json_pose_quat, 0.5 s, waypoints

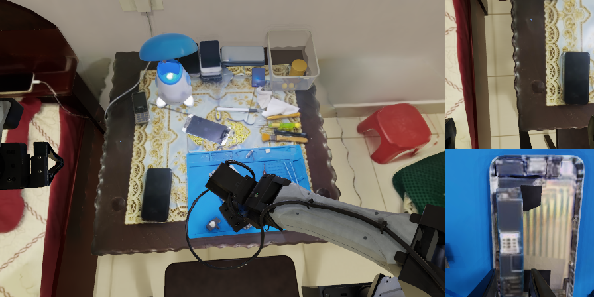R 226 -33 30, 18 13 -98, 55 -84 -1, 25. L 272 335 276, 41 -5 -91, -5 -100 3, 96. Camera 74 15 731, 41 -3 -91, -6 -100 0
{"right": {"position": [0.226, -0.033, 0.030], "rotation": [0.036, -0.952, -0.283, -0.106], "gripper": 0.025}, "left": {"position": [0.272, 0.335, 0.276], "rotation": [0.019, 0.978, -0.020, 0.208], "gripper": 0.096}}

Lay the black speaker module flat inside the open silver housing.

{"right": {"position": [0.225, -0.035, 0.019], "rotation": [0.028, -0.954, -0.284, -0.092], "gripper": 0.030}, "left": {"position": [0.243, 0.229, 0.208], "rotation": [0.044, 0.977, -0.136, 0.159], "gripper": 0.076}}
